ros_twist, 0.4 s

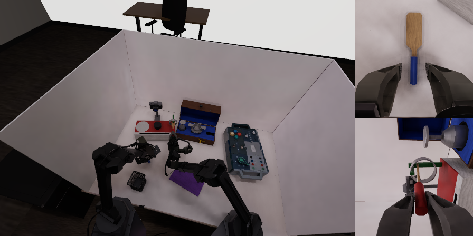R 477 76 152, 99 11 -6, -6 -1 -100, 13. L 353 235 45, 31 26 -92, 65 -76 0, 39. Camera -66 26 987, 63 3 -78, 9 -100 3

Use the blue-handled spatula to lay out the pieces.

right_twist: {linear: {x: -0.006, y: -0.003, z: 0.012}, angular: {x: 0.00, y: 0.00, z: 0.00}}
right_gripper: {position: 0.000}
left_twist: {linear: {x: -0.004, y: -0.002, z: -0.035}, angular: {x: 0.01, y: 0.00, z: -0.01}}
left_gripper: {position: 0.038}
